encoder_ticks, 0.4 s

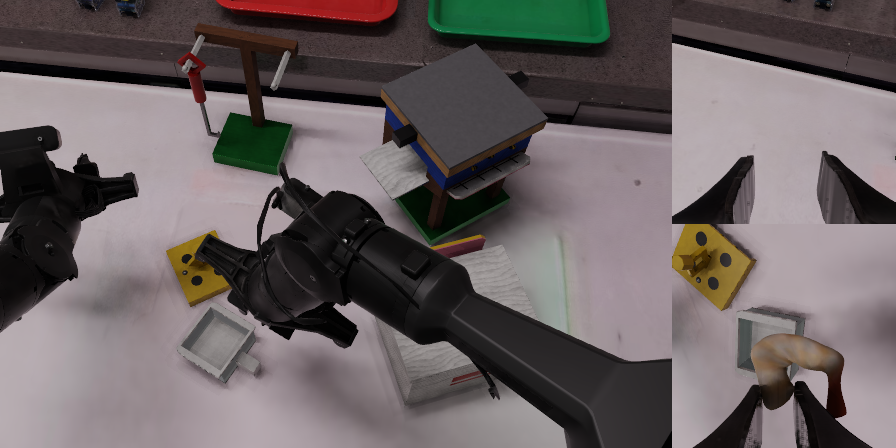R joints 55 115 -96 4 53 75, 263 120 137, 15 35 -92, -31 -87 -38, 17. L joints 2 87 -38 -42 -19 31, 392 353 156, 82 27 -50, 31 -95 0, 34. Camera 2 15 752, 51 6 -86, 11 -99 0
2675,3361,961,2097,2654,2896,17,2067,3034,1621,1566,1831,2403,34

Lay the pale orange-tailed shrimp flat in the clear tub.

2719,3460,875,2071,2620,2996,0,2067,3034,1621,1566,1831,2403,34
